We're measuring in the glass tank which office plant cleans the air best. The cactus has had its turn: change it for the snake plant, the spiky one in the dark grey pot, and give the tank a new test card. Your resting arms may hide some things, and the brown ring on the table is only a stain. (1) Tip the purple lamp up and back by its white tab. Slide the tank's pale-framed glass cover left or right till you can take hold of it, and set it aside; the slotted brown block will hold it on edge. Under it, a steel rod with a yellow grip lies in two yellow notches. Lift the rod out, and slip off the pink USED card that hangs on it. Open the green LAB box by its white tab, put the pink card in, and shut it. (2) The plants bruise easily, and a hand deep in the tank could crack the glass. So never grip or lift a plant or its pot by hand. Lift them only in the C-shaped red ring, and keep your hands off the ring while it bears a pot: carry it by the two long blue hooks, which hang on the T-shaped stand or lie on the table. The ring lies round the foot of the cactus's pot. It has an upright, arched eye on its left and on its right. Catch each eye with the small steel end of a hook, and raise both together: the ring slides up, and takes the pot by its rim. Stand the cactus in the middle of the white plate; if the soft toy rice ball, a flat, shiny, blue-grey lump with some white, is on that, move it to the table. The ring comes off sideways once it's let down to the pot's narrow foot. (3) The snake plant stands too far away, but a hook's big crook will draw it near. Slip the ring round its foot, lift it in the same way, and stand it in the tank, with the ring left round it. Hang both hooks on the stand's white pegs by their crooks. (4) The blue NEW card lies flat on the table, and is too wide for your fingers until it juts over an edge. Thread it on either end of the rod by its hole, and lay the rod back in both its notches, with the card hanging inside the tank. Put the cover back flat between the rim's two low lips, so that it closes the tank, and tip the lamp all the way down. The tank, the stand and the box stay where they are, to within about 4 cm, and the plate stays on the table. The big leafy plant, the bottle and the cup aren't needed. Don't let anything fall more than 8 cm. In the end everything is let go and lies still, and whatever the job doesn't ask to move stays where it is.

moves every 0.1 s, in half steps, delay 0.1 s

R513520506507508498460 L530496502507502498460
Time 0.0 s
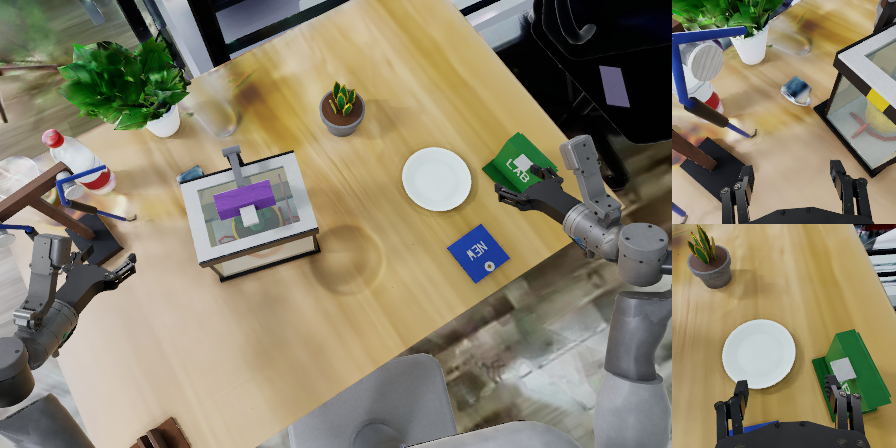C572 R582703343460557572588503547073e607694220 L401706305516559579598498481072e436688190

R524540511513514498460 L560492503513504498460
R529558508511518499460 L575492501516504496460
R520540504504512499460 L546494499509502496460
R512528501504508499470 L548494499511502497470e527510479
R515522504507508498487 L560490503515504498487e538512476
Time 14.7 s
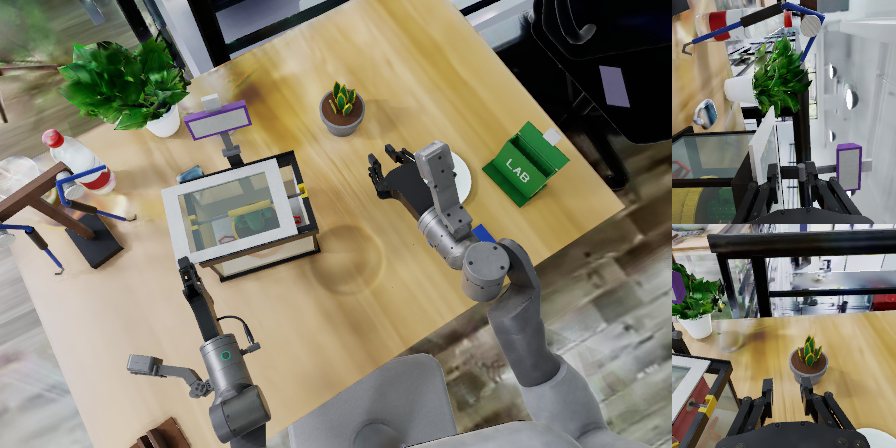C572 R518679343450525583586500552026e595696229 L436698299455508589498400508026e476688159

L505534483506494502500
L501530484504494499500
L501524488502494499500e483498495
L501518490502496501500e472498496
L505512495503500503500
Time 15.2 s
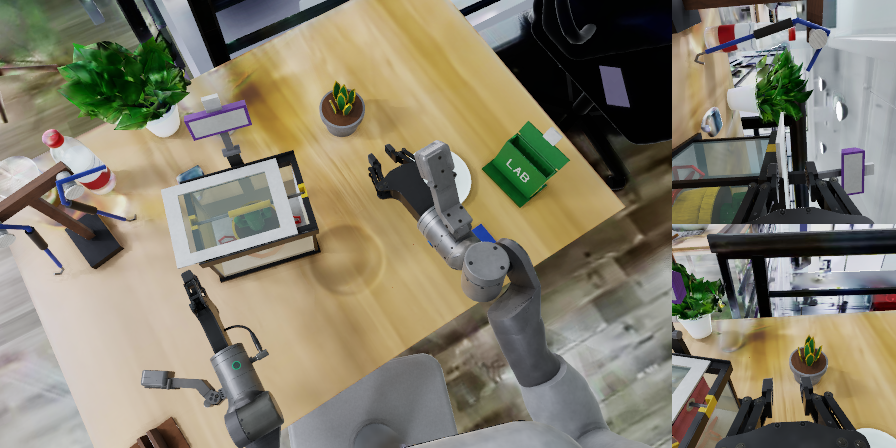C572 R518679343450525583586500552026e595696229 L436704295450503586499400503026e476687158

L502512494504498501500
L500514492
L500514492502496499500e487500501
L502512494e481500501
L504506501
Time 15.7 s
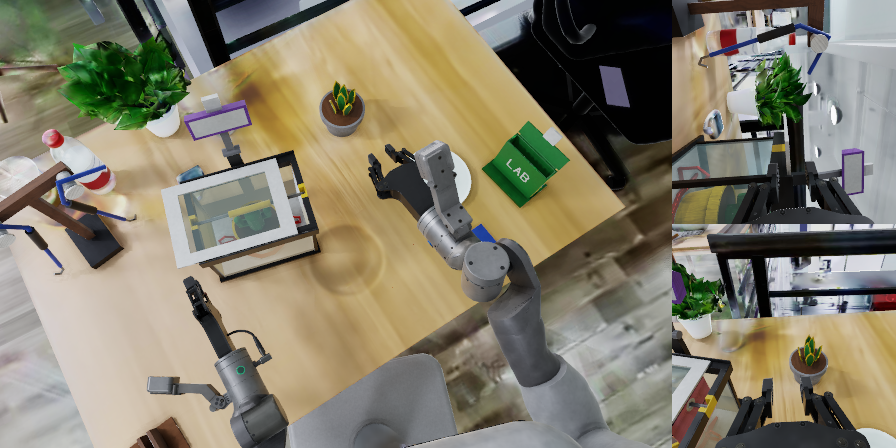C572 R518679343450525583586500552026e595696229 L436707293448500585499400500026e473687158

hold
hold
hold
L489498524
L483500539
L480496542
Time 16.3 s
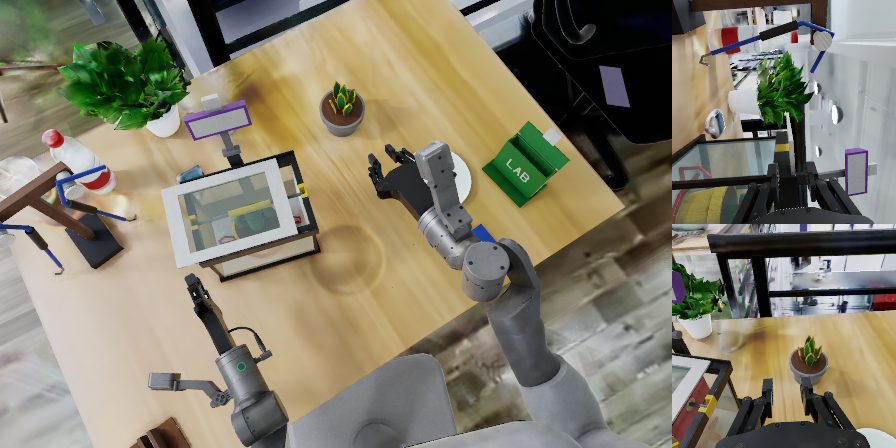C572 R518679343450525583586500552026e595696229 L436708296448500586499400500026e471688160

L485498529
L487498523
L488502521
L488500519e482508518
L489500516e482506513
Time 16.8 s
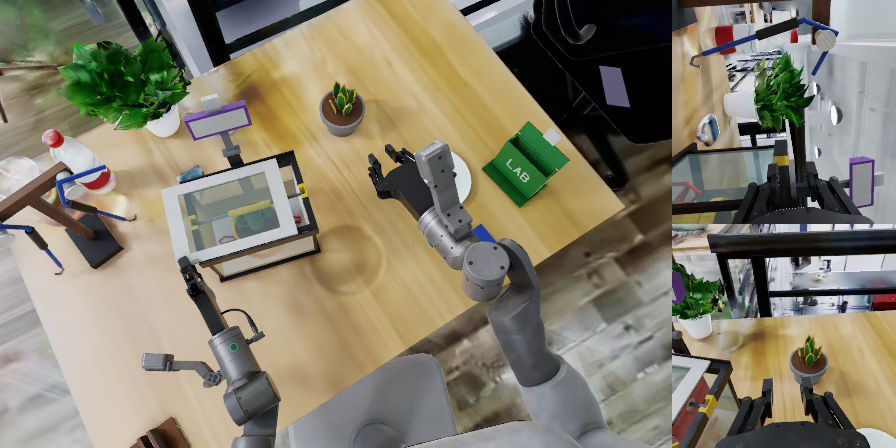C572 R518679343450525583586500552026e595696229 L432707303448500585500400499026e469691166

L492500512
L495500511
L494500513
L492500512
L494502507
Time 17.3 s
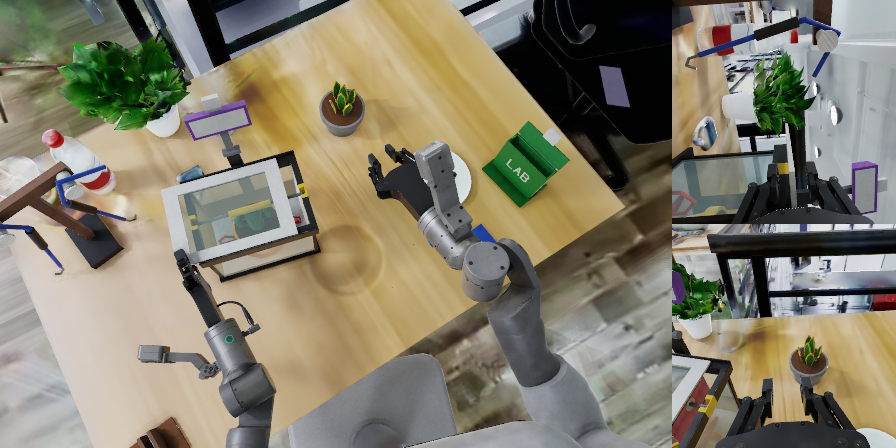C572 R518679343450525583586500552026e595696229 L431707306448500586500400499026e467692169

L497502503
hold
hold
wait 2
L500500500500500500474
L500500500500500500474
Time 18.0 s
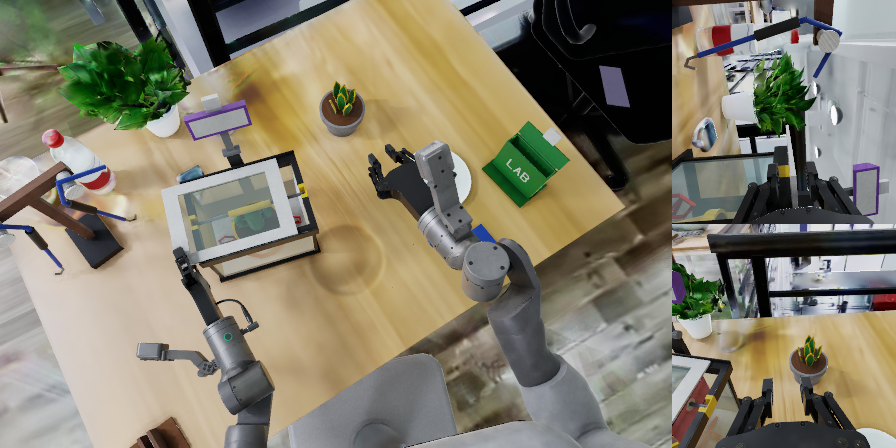C572 R518679343450525583586500552026e595696229 L430707306448500586500400499020e466693169

L500500500500500500485
hold
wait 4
L499484498
L499466498
L495454480
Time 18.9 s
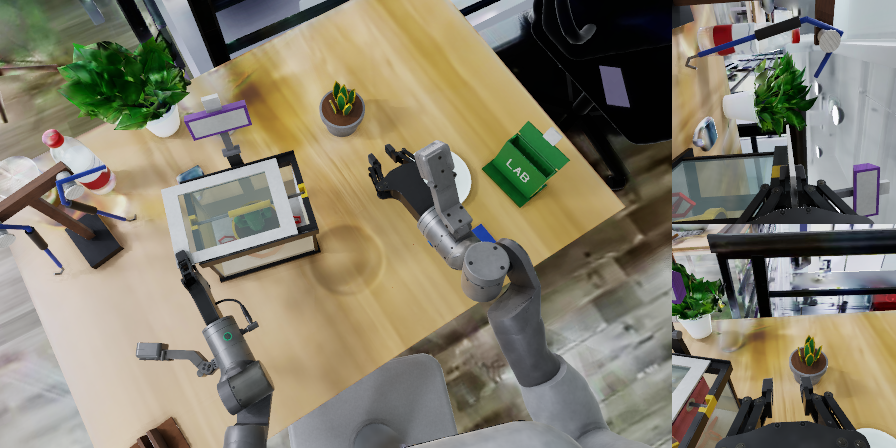C572 R518679343450525583586500552026e595696229 L430706306448501586499400500005e466692169

L490452464
L491472473
L496488491
L500496500
L500494500
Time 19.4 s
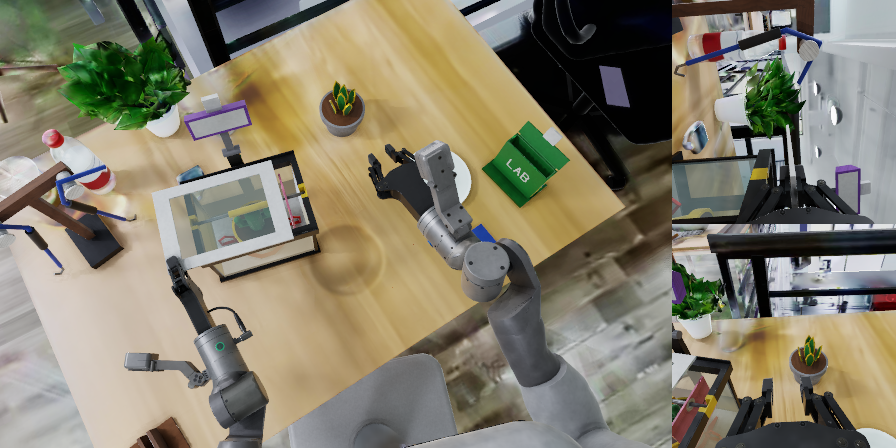C572 R518679343450525583586500552026e595696229 L429700302448500586499400500004e465690164

L500494500
L500494500
L500494500
L500494500
L500496500
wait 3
L474484497496514505497
L449472496491526508497
L448472491493520510497
L450472492493522510497
L444472492491528510497
L448474493495520511497
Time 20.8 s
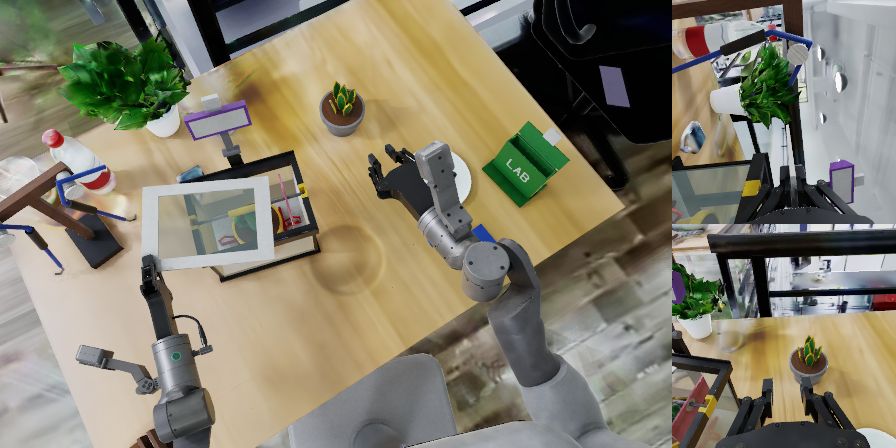C572 R518679343450525583586500552026e595696229 L421695301464502593504400504004e451683159

L448478493493520509497
L442476492490528507497
L444476492493520510497
L442480492493520510497e461470505
L440476491491528510497
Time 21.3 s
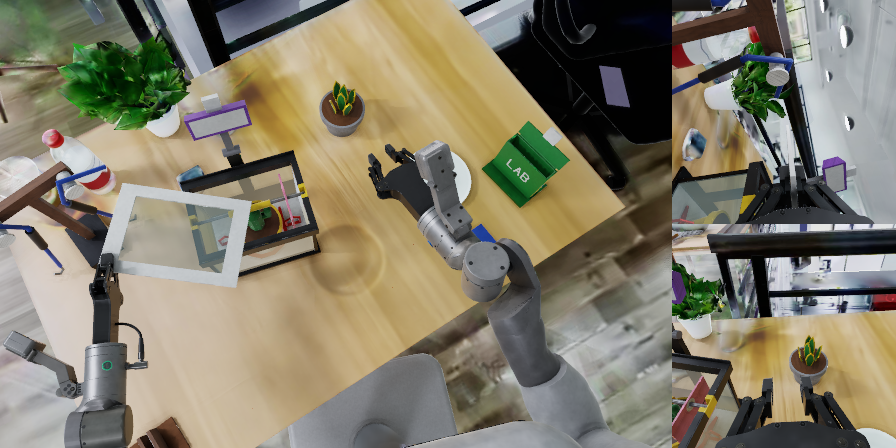C572 R518679343450525583586500552026e595696229 L408688300485506599513401508004e436671157

L442476492493518510497
L445480488489520509497
L445480482485530510497e452462524
L435476473480528517497e453460526
L440482468479524517497
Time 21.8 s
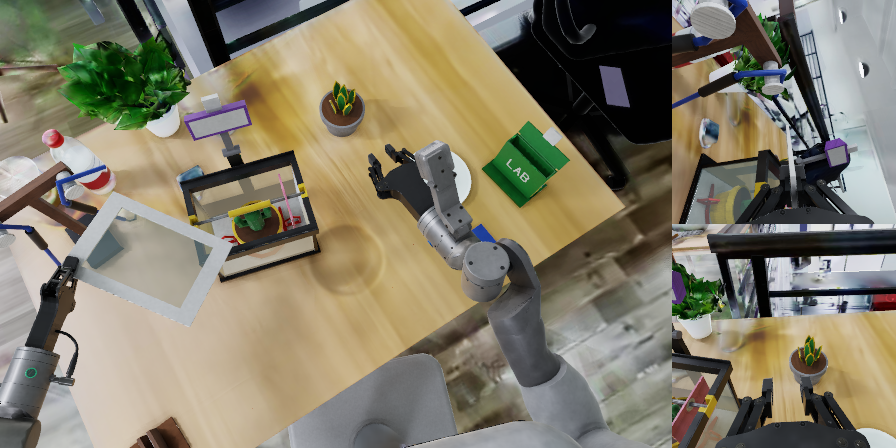C572 R518679343450525583586500552026e595696229 L396683297512518598525404514004e423661161

L459494461474520518497
L471504456472518519497
L488514449469514520497
L495520445469510522497
L509524440469508522497
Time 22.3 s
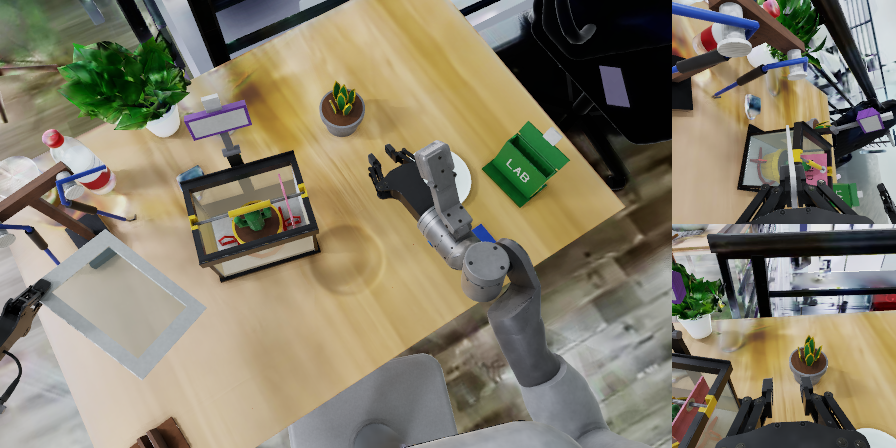C572 R518679343450525583586500552026e595696229 L390683286523544587544416531004e417651163

L515526440469506522497
L518528438467506522497e507456469
L518528437467506522497e504448470
L518530437467506522497
L520530437467506522497
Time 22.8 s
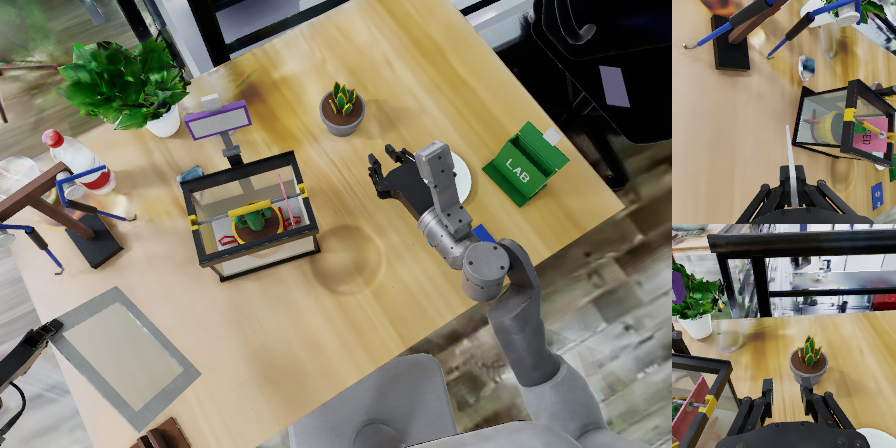C572 R518679343450525583586500552026e595696229 L393691271516571568561439549004e418643156

L518530437467506522497
L520528437467506522497
L518528437467506522497
L518528437467506522497
L517528440469506520497
